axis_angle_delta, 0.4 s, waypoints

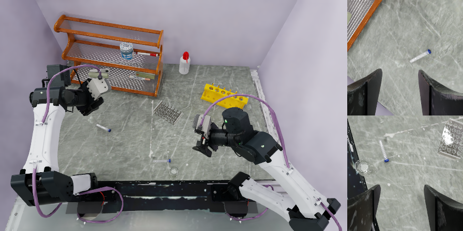R 146 -112 236, 30 77 -57, 95 -28 13, 61. L 300 290 242, 55 -41 -73, -80 -51 -32, 51. Camera -172 18 948, 51 -5 -86, -1 -100 6

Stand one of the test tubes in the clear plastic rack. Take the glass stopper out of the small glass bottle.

right position: -6.5 5.1 -10.3; rotation: -0.44 0.22 0.87 32.1; gripper: 6.0
left position: 0.8 1.9 -9.5; rotation: 0.70 0.26 -0.66 37.5; gripper: 3.5
